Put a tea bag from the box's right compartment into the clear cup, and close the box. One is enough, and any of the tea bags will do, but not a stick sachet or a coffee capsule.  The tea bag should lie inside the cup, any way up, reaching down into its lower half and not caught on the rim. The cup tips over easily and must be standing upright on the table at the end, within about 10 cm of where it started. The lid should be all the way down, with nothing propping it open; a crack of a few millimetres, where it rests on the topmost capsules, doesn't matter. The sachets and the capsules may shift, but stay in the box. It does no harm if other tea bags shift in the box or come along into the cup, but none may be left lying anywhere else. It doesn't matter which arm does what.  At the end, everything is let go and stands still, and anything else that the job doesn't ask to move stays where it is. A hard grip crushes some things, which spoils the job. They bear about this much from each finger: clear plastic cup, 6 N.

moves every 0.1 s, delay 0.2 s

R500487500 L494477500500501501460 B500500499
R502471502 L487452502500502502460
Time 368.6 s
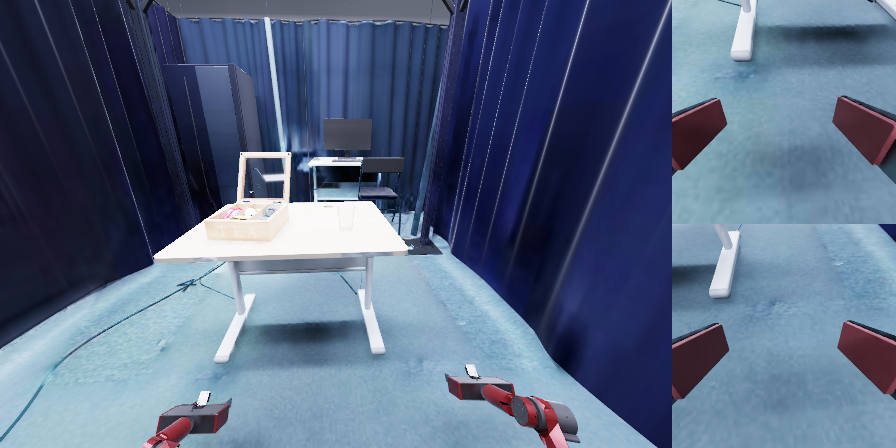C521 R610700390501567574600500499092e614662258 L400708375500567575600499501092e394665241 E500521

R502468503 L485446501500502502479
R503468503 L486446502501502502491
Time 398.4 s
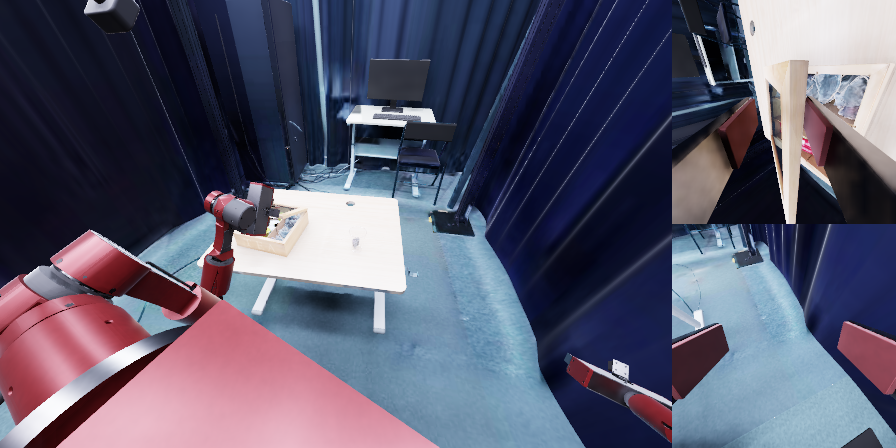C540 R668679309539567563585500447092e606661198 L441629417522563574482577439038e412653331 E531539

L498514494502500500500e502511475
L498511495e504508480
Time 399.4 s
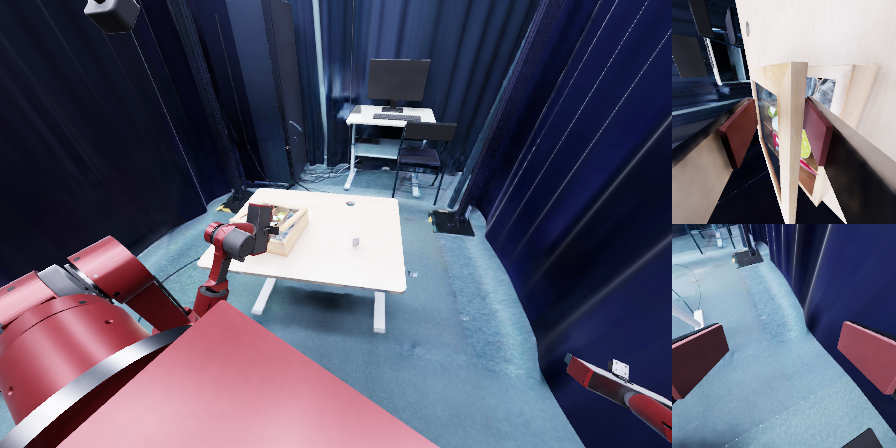C540 R668679309539567563585500447092e606661198 L439642412524557578484582445038e410662308 E531539

L499514497502500499500
L499511498
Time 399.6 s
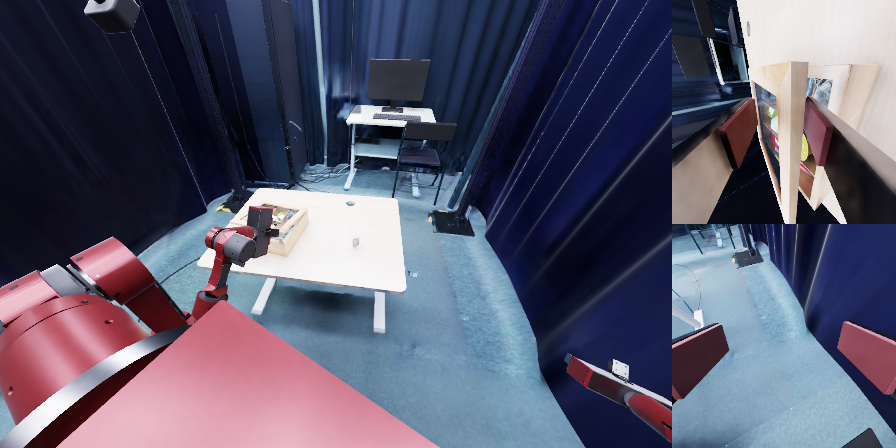C540 R668679309539567563585500447092e606661198 L439644412524555580484583447038e410663304 E531539

L498506493e504502485
L496502488e504502485
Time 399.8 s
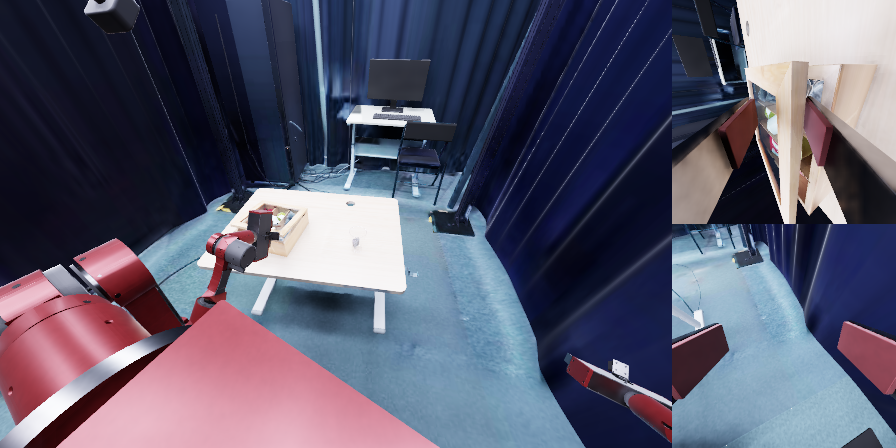C540 R668679309539567563585500447092e606661198 L439647412524554580484584448038e409664300 E531539

L496501488
L498501493
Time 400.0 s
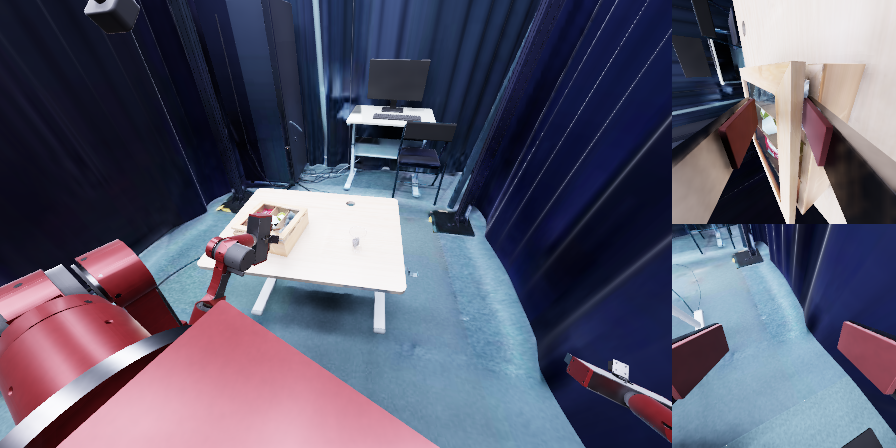C540 R668679309539567563585500447092e606661198 L439648410525554580484584448038e409664297 E531539

L498500494
L497499492
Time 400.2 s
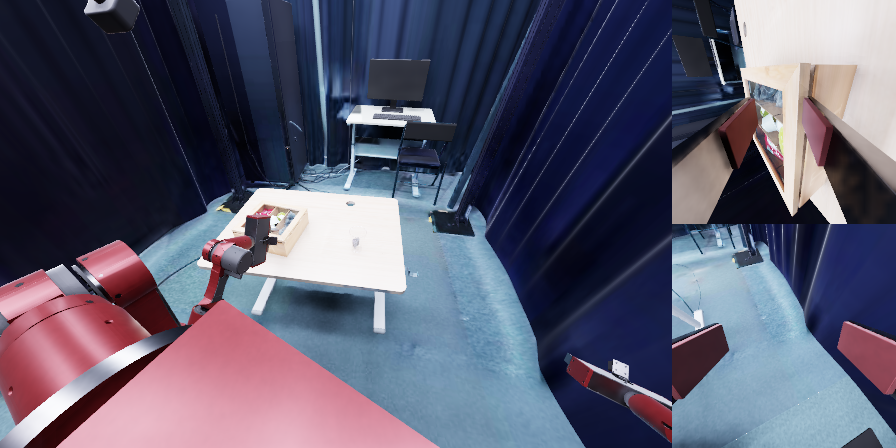C540 R668679309539567563585500447092e606661198 L438648408525554580485584448038e410664295 E531539

L497499491
L498499492
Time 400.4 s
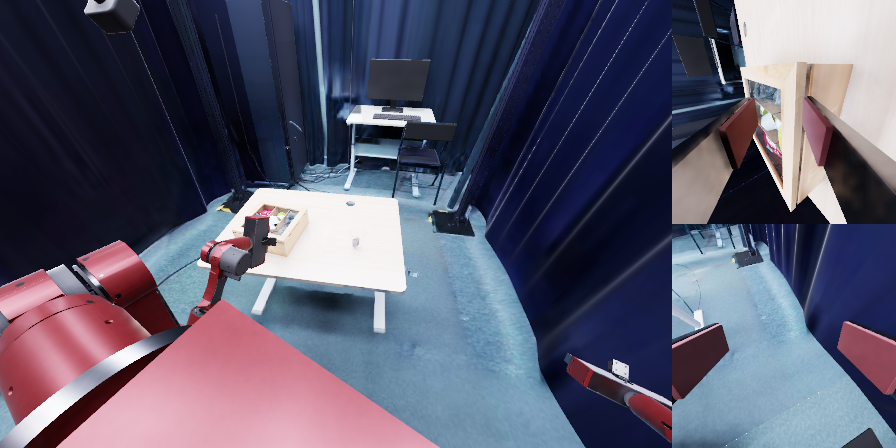C540 R668679309539567563585500447092e606661198 L437648407524554581485584448038e410665293 E531539

L499499495
L499494496
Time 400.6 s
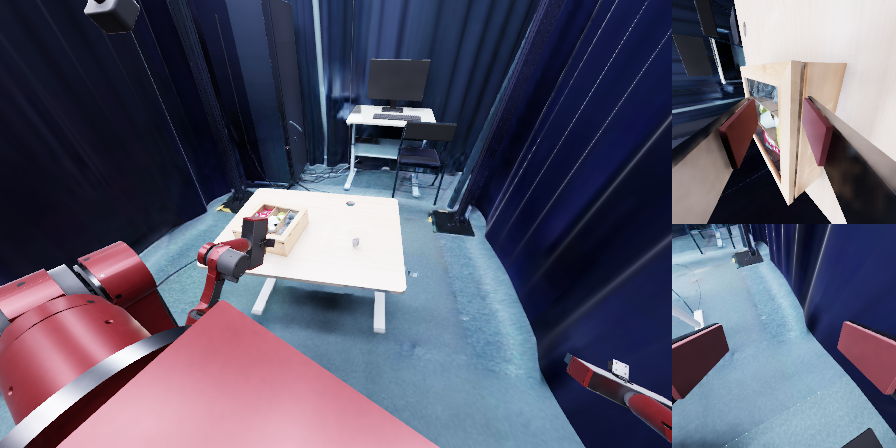C540 R668679309539567563585500447092e606661198 L436647405524554581485584448038e409665292 E531539

L498488495
L498484496
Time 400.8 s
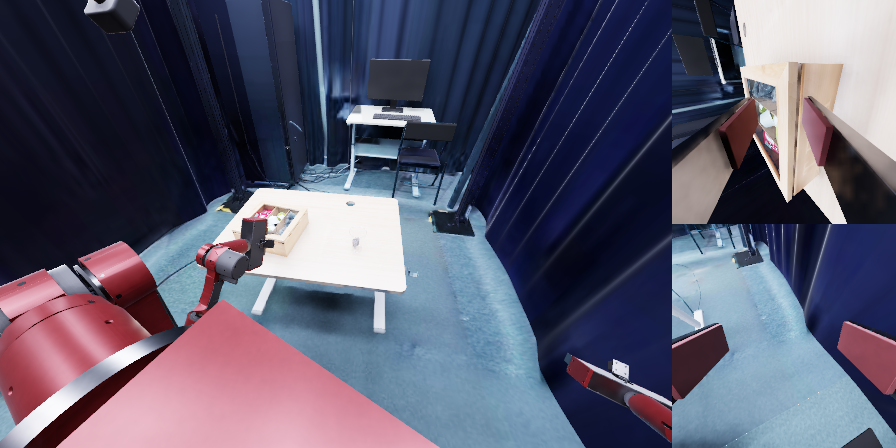C540 R668679309539567563585500447092e606661198 L436647404524554581485584448038e409665291 E531539

L500482498
L500489500e508499509
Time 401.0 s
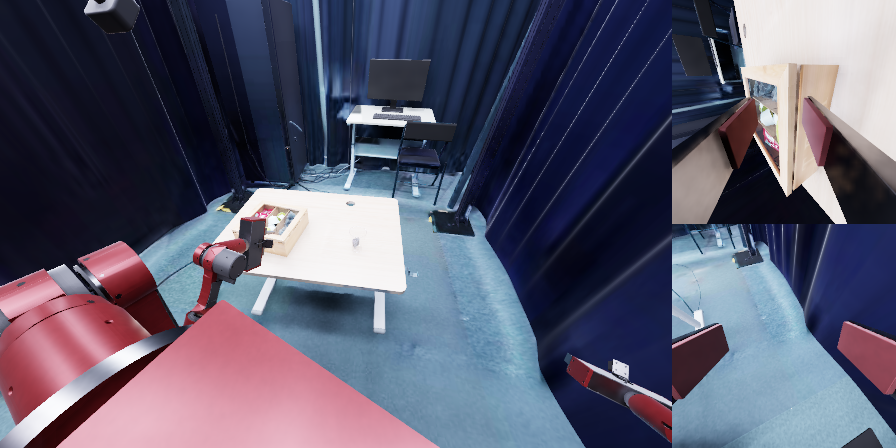C540 R668679309539567563585500447092e606661198 L436645402524555580485584447038e410665293 E531539

L500496500e506500501
hold
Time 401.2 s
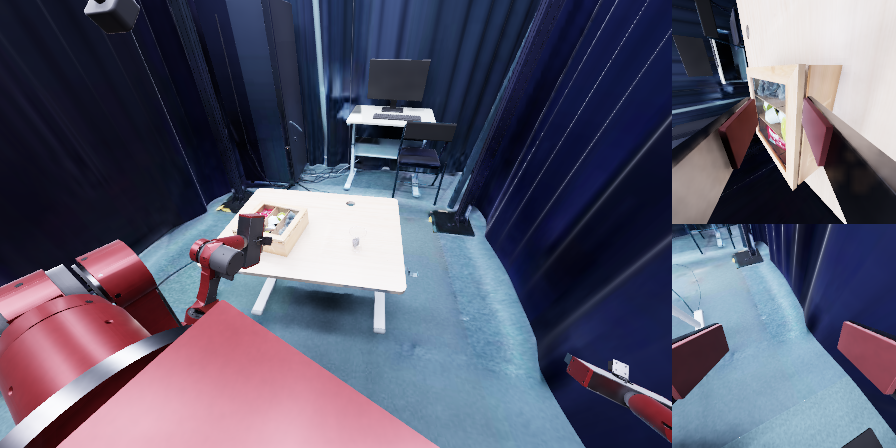C540 R668679309539567563585500447092e606661198 L436642402524555580484584447038e411664296 E531539

hold
hold
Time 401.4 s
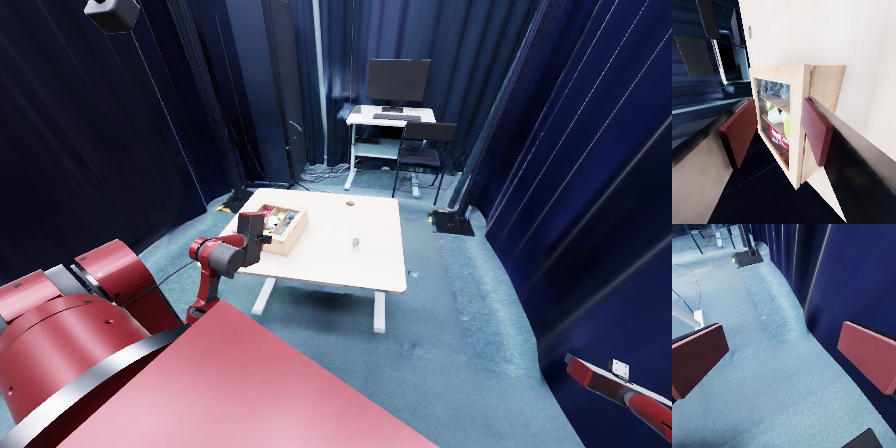C540 R668679309539567563585500447092e606661198 L436641402524554580484584448038e412664297 E531539

hold
hold
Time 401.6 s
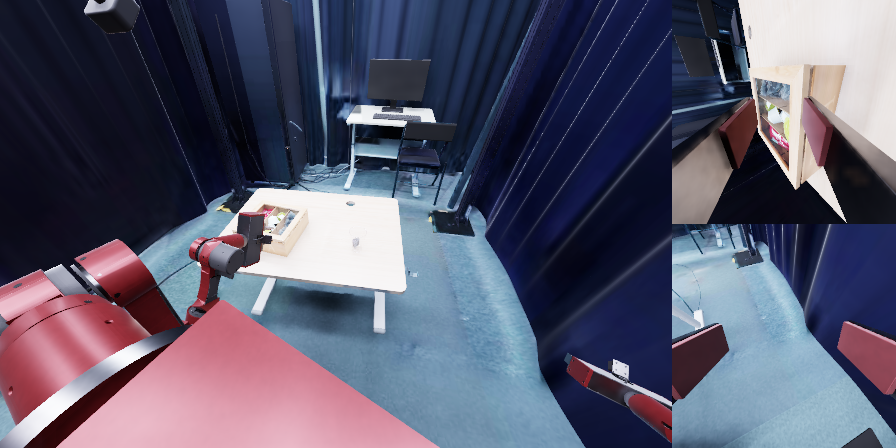C540 R668679309539567563585500447092e606661198 L436641402524554580484584448038e412664297 E531539

hold
hold
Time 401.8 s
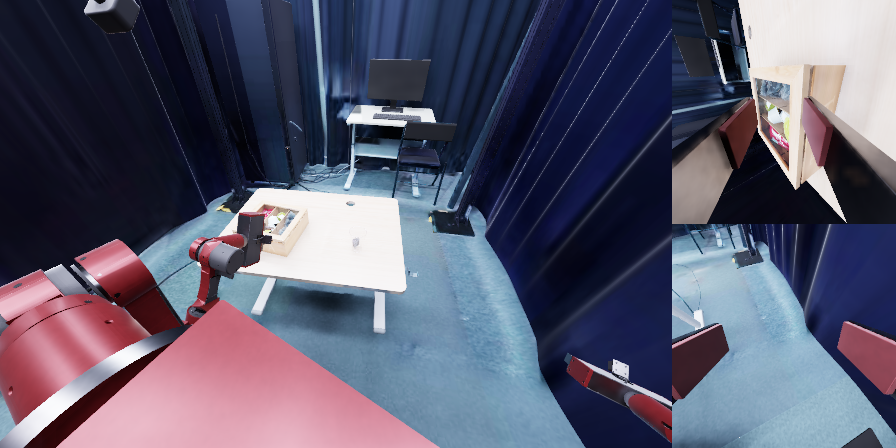C540 R668679309539567563585500447092e606661198 L436641402524554580484584448038e412664297 E531539

hold
hold
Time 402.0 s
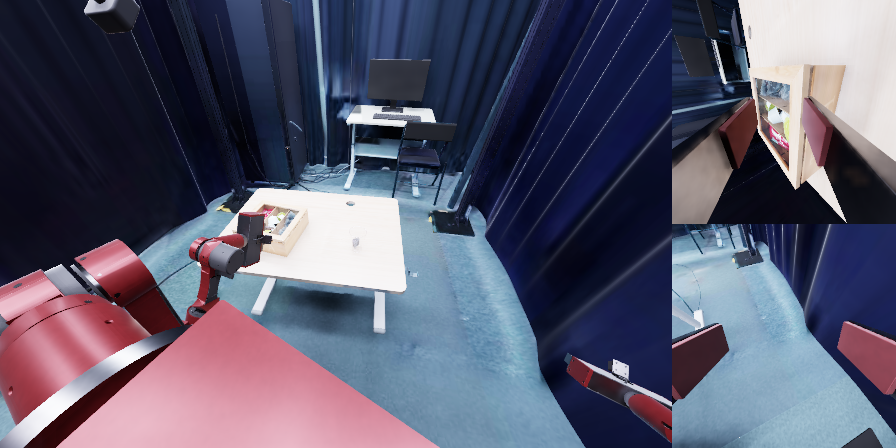C540 R668679309539567563585500447092e606661198 L436641402524554580484584448038e412664297 E531539

hold
hold
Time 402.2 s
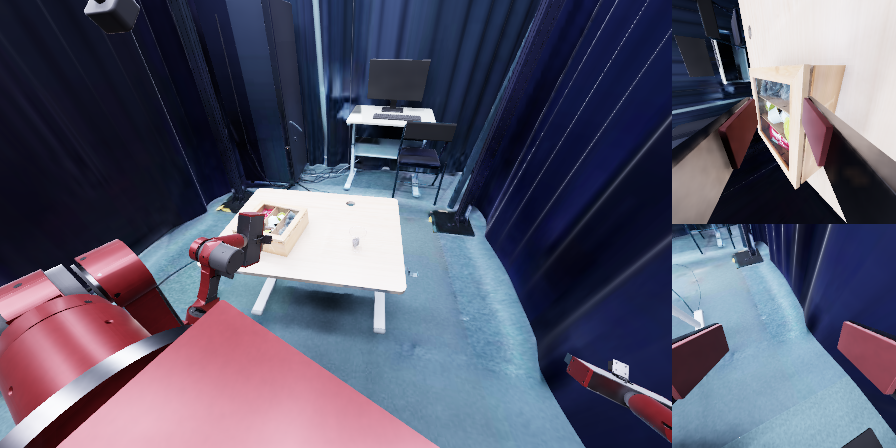C540 R668679309539567563585500447092e606661198 L436641402524554580484584448038e412664297 E531539

hold
hold
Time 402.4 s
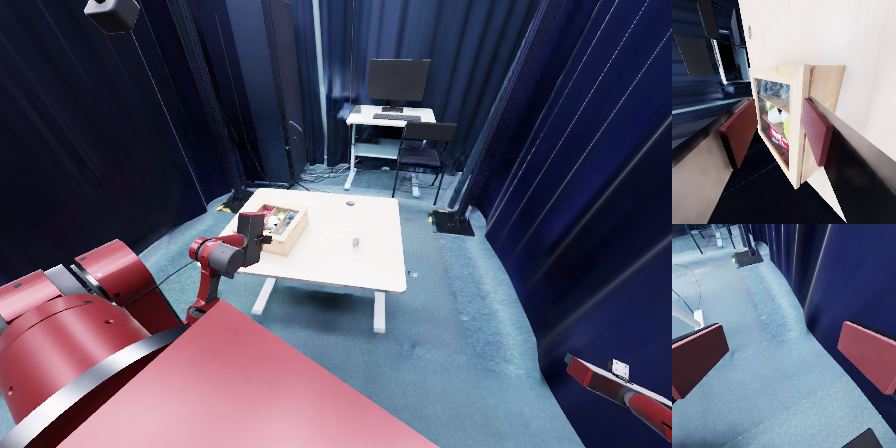C540 R668679309539567563585500447092e606661198 L436641402524554580484584448038e412664297 E531539

done
